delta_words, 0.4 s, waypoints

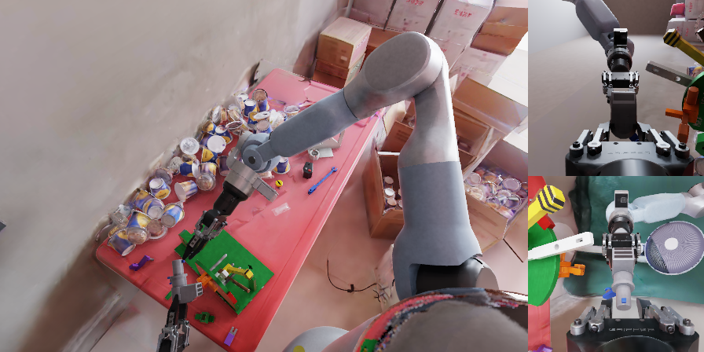R -172 663 270, -57 41 -71, -16 -91 -39, 33. L -189 702 186, 9 -41 91, 15 91 39, 38. Camera 906, 0 80 60, 100 0 0

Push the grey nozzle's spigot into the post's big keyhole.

R right 1 up 1 away 1 tipaway 2 cw 4 tipleft 1 open 8 L left 3 up 2 away 7 tipaway 0 close 38
